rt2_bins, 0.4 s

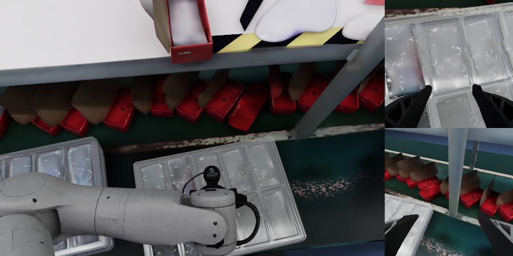R 251 -402 353, 74 33 -59, 38 -92 -3, 82. L 256 -36 107, 35 -9 -93, -6 -100 7, 57. Camera 109 30 877, 40 -3 -92, -9 -100 0

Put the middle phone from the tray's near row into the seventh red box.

0 128 128 128 128 128 128 0 66 166 121 145 170 176 76
